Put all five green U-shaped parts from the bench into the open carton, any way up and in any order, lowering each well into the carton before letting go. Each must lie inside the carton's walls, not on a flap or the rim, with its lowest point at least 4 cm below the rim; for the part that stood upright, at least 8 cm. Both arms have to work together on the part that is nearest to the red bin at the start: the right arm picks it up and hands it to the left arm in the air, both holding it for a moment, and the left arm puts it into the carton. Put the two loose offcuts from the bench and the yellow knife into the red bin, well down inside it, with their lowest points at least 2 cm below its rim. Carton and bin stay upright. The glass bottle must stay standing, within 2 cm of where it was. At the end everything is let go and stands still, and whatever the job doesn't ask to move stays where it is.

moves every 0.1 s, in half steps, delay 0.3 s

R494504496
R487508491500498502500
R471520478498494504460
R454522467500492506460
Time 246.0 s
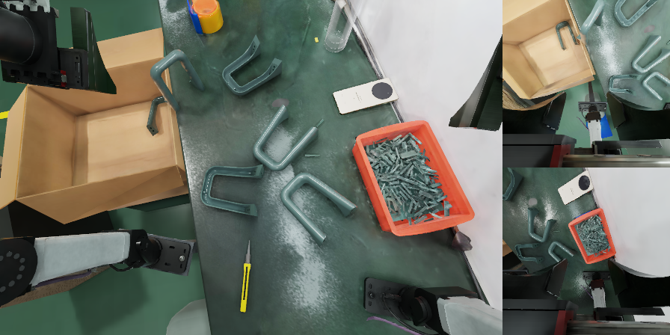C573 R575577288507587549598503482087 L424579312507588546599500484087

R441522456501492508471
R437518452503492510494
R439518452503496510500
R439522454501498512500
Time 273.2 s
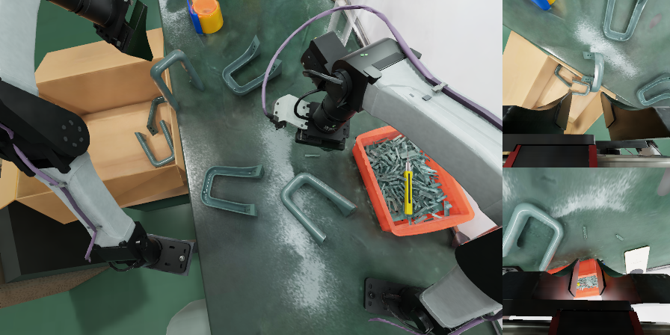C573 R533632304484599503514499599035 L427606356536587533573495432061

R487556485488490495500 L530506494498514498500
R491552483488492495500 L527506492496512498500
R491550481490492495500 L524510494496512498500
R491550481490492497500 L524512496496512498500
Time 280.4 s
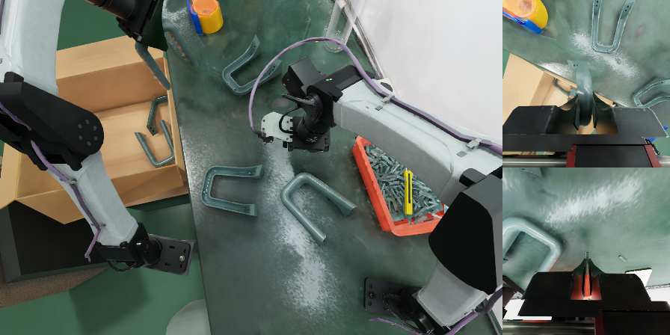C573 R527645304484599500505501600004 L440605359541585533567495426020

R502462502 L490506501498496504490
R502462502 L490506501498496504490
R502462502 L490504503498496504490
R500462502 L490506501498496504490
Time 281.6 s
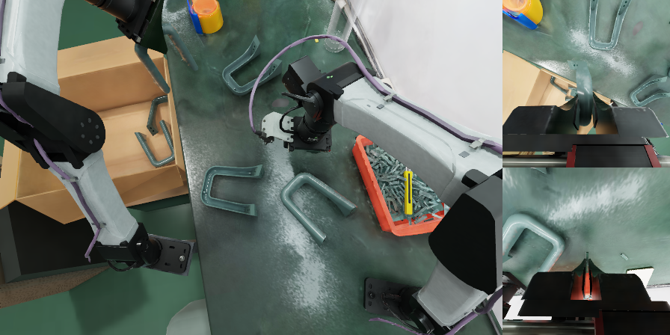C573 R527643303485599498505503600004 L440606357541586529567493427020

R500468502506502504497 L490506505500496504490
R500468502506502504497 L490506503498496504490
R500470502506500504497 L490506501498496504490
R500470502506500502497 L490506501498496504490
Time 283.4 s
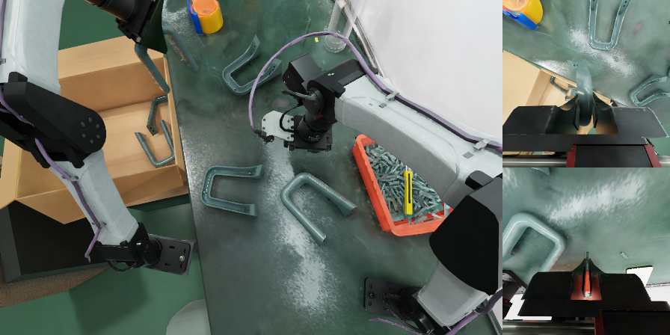C573 R527641303485599498505503600004 L439605357541586529568492427020

R561442486500544498497 L422496501498480504490
R573452485500554496497 L410500500496478502490
R579460485500558496497 L398502498496474502490
R579472479500558494497 L396506499496474502490
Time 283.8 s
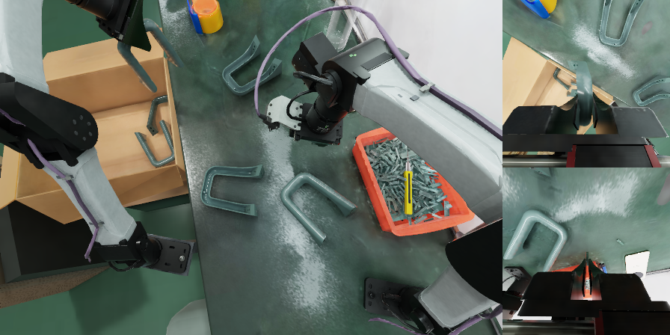C573 R530632303483599501514501599004 L430604358539586533573493432020

R577482479498558494497 L402508496496476502490
R575488481498558494497 L406512498496478502490
R575490485500560494497 L408518498496478502490
R575494487502560494497 L408524498496480502490
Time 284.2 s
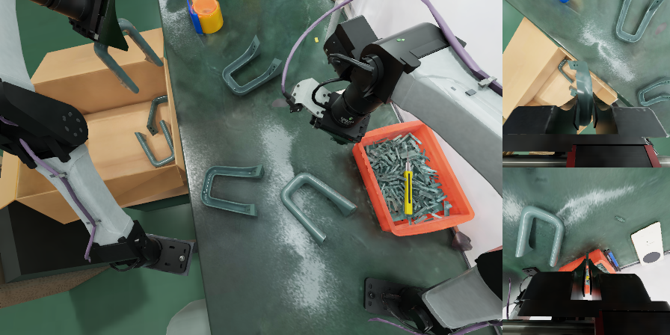C573 R541626302483598505541502591004 L414603358534586538582493443020

R573496491504560494497 L408530496496480502490
R570500496508560497497 L410538498498482502490
R568506500510560497497 L410542498498482502490
R568516502510560495497 L416554503500484502490
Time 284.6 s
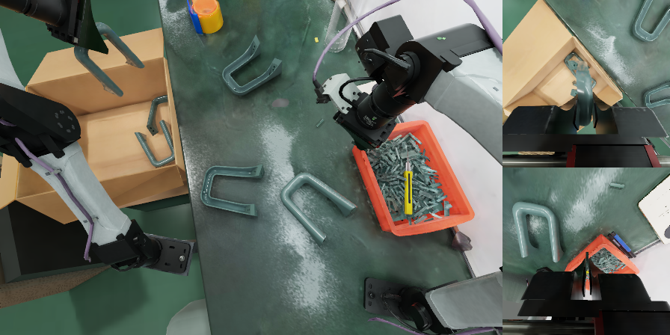C573 R551626299486599505563505577004 L400605358530586540587492452020

R568522506512558495497 L417556511504484502490
R561540510512554495497 L423566515504486502490
R555552512512550495497 L425558519510488505490
R539554515514538495497 L433564520510490507490
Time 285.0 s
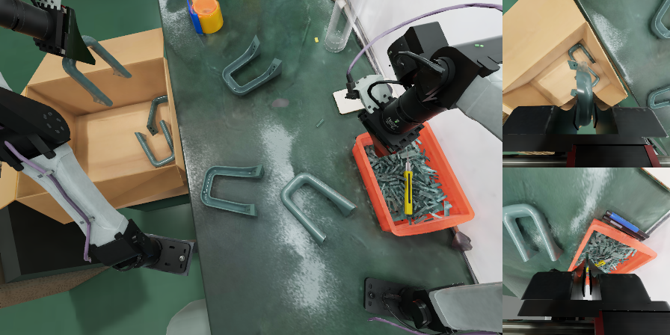C573 R562628296489599506582506557004 L388613355528588539591488461020

R527550518514528495497 L439574518510492505490
R519534523514520495497 L445572519512494507490
R517524523514516495497 L446570523514494507490
R515514521512512495497 L450570523514494507490
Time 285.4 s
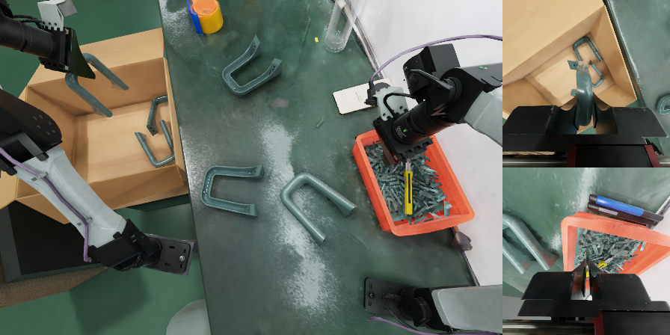C573 R569637293491599507592505539004 L380625354526589538594486468020

R515512515510510495497 L454570523514496507490
R513506513508510495523 L461580520512496505490
R513504511508508493523 L467588518510498505490
R511498513508506495518 L473598516508498503490
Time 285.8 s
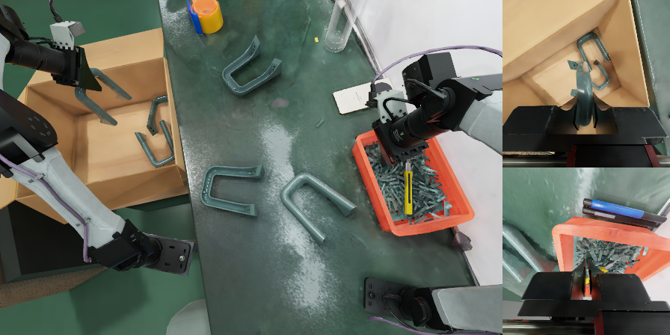C573 R569641295491599510593505536004 L374637354525589539595487470020

R509492513508502495500 L477602515508498503490
R509482513508502495500 L479602513506498502490
R509472511508502495500 L481598511508498503490
R509472515508504495500 L481570513508498503490
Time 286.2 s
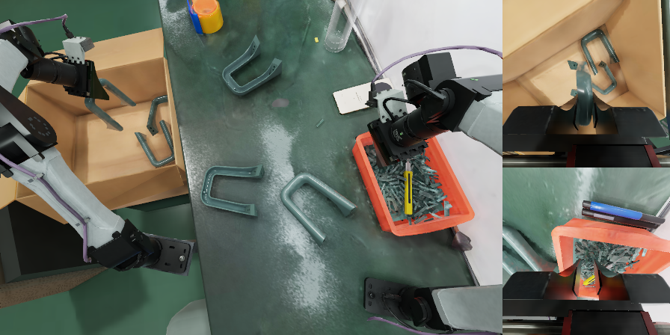C573 R569641295491599511593504536026 L372650355524588541595488471020

R511444511508504495500 L483562509506498502490
R512426505508504495500 L483554509506498502490
R512428499506504494500 L486548505
R512430493504504494500 L488546499
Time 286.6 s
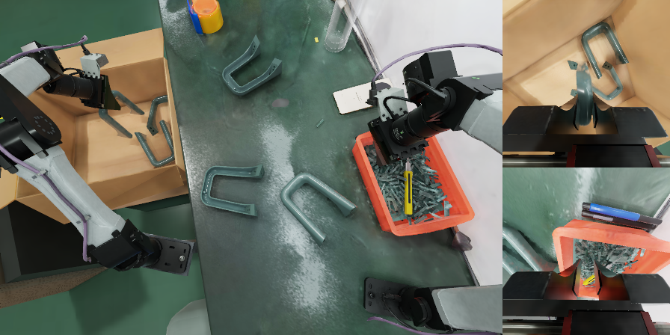C573 R569640296491599512593504536026 L372663355524588540595487471020

R513438491502504494500 L490538497
R513444491500504494500 L490532497
R513452491502504494500 L490528497
R513456491502504494500 L490524497
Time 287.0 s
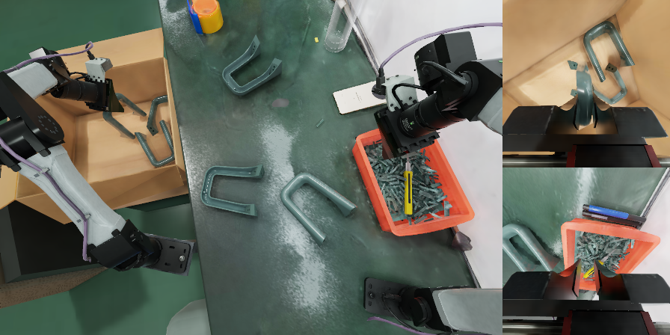C573 R569631297491599514593503536026 L371668356523588541595489471020

R512460493502504494500 L490522497
R512464497504504494500 L490520495
R512472499504504494500 L490520495500498498535
R512478497504504494500 L490520495500498498535
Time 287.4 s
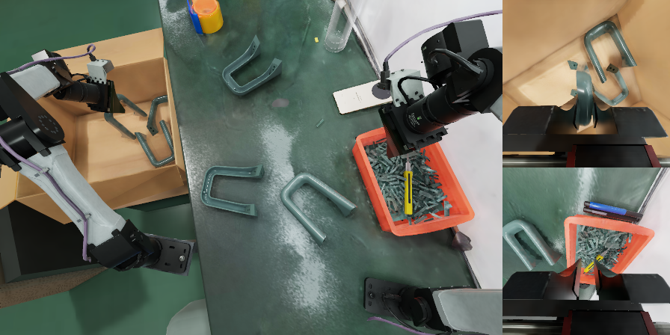C573 R569626296491599513593504536026 L371670356523588542595489471020

R512480499504504494500 L490514497502498498530
R512480501506504494500 L488506499
R512480501506504494500 L488500503504500500500
R512480503506504494500 L488496505
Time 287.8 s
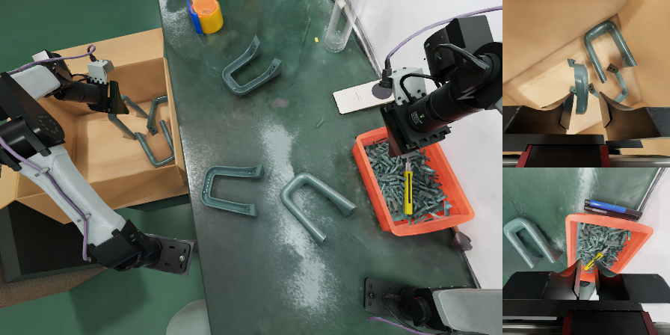C573 R569625296491599512593504536026 L371670356523588542595489471054

R512480503506504494500 L488496505
R512480503506504494500 L488496505
R512480503506504494500 L488496505
R512480503506504494500 L488496505
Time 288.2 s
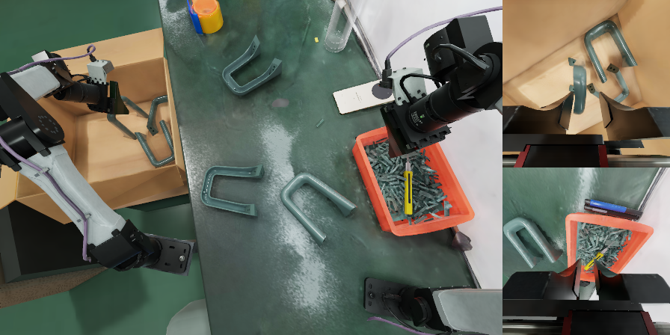C573 R569625296491599512593504536026 L371670356523588542595489471054

R512482501506502494500 L488496505
R510486501504502496500 L488496505
R506494500 L490498503
R506498500 L492502501
R504500500 L492502499
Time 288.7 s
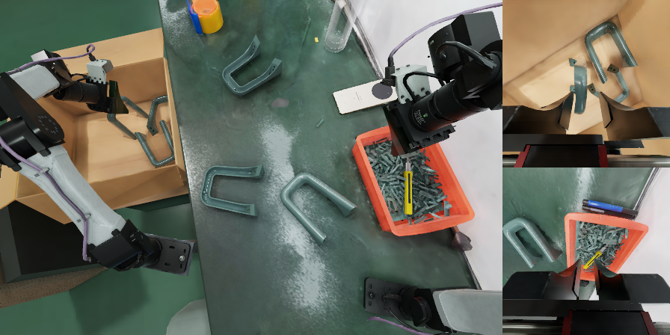C573 R570623296493599515593502536026 L371669356523587543595490470054

R504500502 L494502500
R504502502 L494502500
R504502502 L494502500
R504502500 L494502500
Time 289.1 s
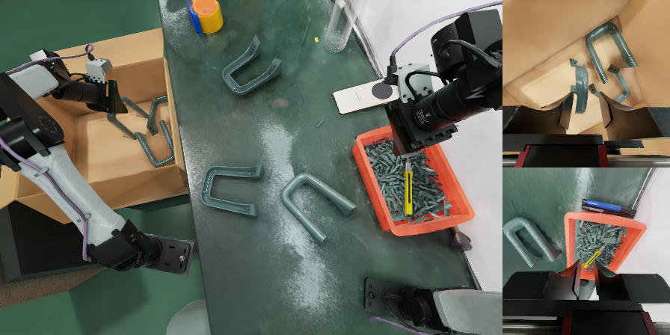C573 R570622296493599515594501535026 L370669356523587543595490470054

R504502500 L494502500
R504502502 L494502500
R504502502 L494502500
R504502502 L494502500
R504502500 L494502500
R504504500 L498504500
R504502500 L500504500
R502504500 L502506500
R502502500 L502506500
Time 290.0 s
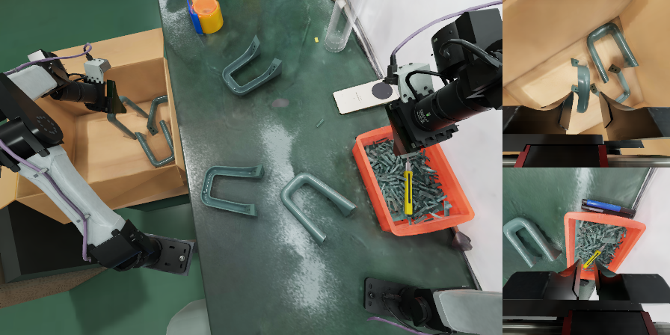C573 R570622296493599515594501535026 L370669356523587544595490471054

R502504500 L502504500
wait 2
R502504500 L500490498
L500476494
L499448488498494500500
L499420480496490500500
L497406480498488500500
L502380476498482502500
L504364472498478506500
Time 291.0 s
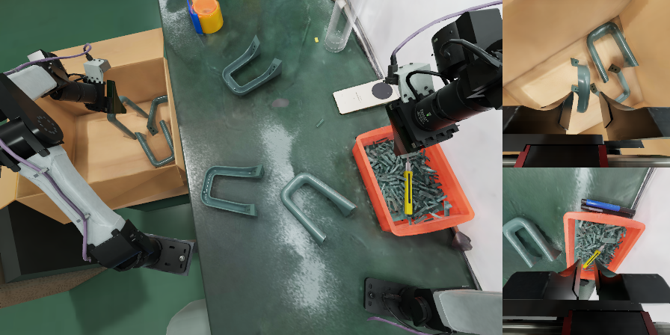C573 R571622296493599515594501535026 L370669356523587543595489471054

L510374469496476506500
L521392453490476505500
L536414438484474503500
L549432423480472501507
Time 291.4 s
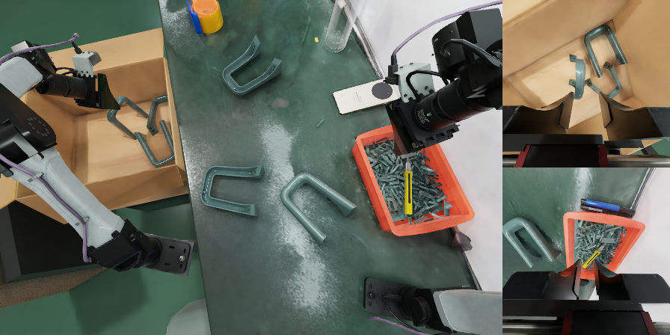C573 R571622296494599515594501535026 L370660354523587543596487475054

L561436424482472503507
L569440426484472505505
L569446430486472507500
L569458430486472507500
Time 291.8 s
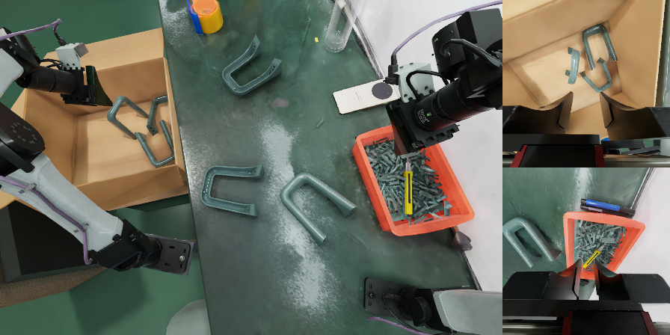C573 R571622296494599515594501535026 L374646347519589541598486487059

L566468432488472507500
L564474432489472509500
L562476434489472511500
L560472442493472514500
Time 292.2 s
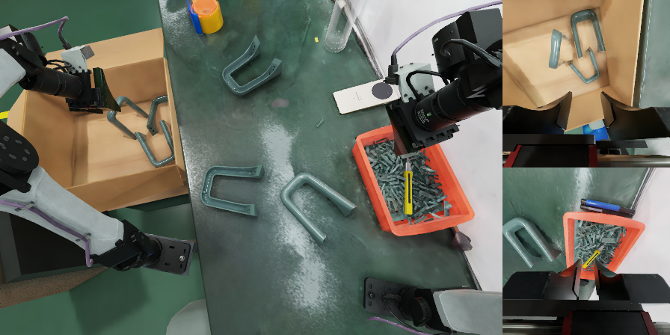C573 R571622296494599515594501535026 L386641337516592536599484497061

L558474446495472516500
R494500506 L558476444497472516500
R487498511500502500500 L556478443499474516500
R470496528498510500507 L554480443501474516500
